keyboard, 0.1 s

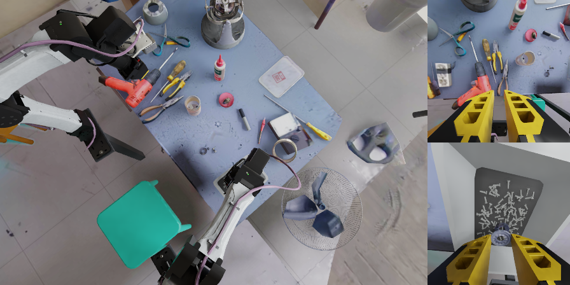R 84 847 20, -1 100 -1, 77 0 -64, 30. L -223 670 366, 33 93 18, 64 -8 -76, 16. Camera 903, 0 98 20, 100 0 0

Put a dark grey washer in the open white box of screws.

R> x5 L> x1
